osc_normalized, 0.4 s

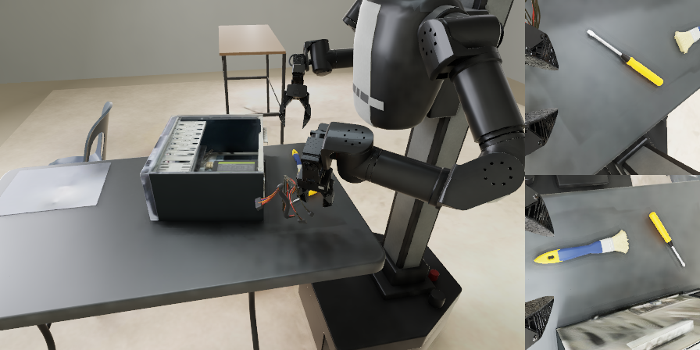R 199 -312 116, 19 53 -83, 96 -28 3, 67. L 252 140 91, -21 -39 -90, -84 54 -3, 43. Camera 549 900 709, -15 -82 -55, -98 18 0

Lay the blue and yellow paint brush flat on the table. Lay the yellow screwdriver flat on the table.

[-0.014, 0.087, -0.034, -0.011, 0.001, 0.057, -0.33, -0.049, -0.141, -0.011, 0.031, -0.029, -0.128, 0.08]
